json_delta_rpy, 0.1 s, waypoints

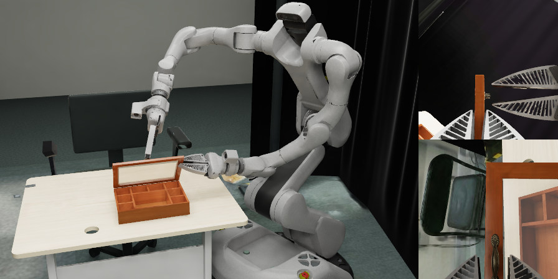R 598 -160 219, 59 53 -62, -27 -59 -76, 28. L 486 -106 166, 95 -21 25, -32 -70 64, 10. Base. Camera 1454 1182 847, -61 -71 -34, -76 65 0

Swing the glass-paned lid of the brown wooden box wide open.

{"right": {"position": {"x": -6.5, "y": -6.3, "z": 40.7}, "rotation": {"roll": 0.5, "pitch": -0.4, "yaw": 0.5}, "grip": 0.35}, "left": {"position": {"x": -3.7, "y": -5.8, "z": 3.5}, "rotation": {"roll": 2.5, "pitch": -1.1, "yaw": -0.2}, "grip": 0.00}, "base": {"forward": 0.0, "left": -0.1, "turn_left": 0.0}}
